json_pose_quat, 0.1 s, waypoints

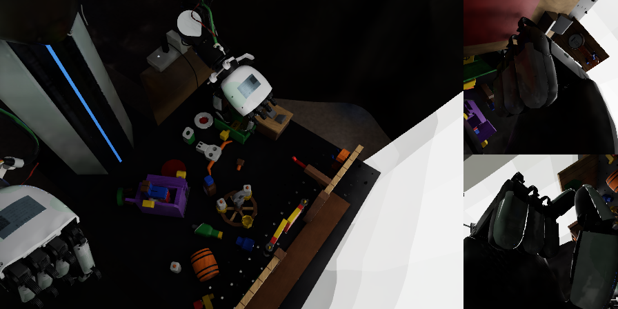R 427 -282 214, 44 30 -85, -89 -2 -46, 0, tips 39 84 66, 39 59 69, 24 75 5, 40 72 -8, 55 71 -20. L 378 140 25, -3 -38 -92, 100 0 -3, 24, tips 18 -97 80, 18 -46 82, 14 -73 18, 31 -74 7, 48 -74 -3. Camera 628 -214 665, -28 38 -88, 80 59 0
{"right": {"position": [0.427, -0.282, 0.214], "rotation": [0.268, -0.710, 0.648, -0.065], "gripper": 0.000, "thumb": [0.039, 0.084, 0.066], "index": [0.039, 0.059, 0.069], "middle": [0.024, 0.075, 0.005], "ring": [0.040, 0.072, -0.008], "little": [0.055, 0.071, -0.020]}, "left": {"position": [0.378, 0.140, 0.025], "rotation": [0.126, 0.692, 0.695, -0.150], "gripper": 0.024, "thumb": [0.018, -0.097, 0.080], "index": [0.018, -0.046, 0.082], "middle": [0.014, -0.073, 0.018], "ring": [0.031, -0.074, 0.007], "little": [0.048, -0.074, -0.003]}}

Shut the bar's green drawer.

{"right": {"position": [0.426, -0.281, 0.214], "rotation": [0.268, -0.711, 0.648, -0.064]}, "left": {"position": [0.379, 0.134, 0.074], "rotation": [0.132, 0.692, 0.694, -0.149], "gripper": 0.030, "index": [0.018, -0.047, 0.081]}}
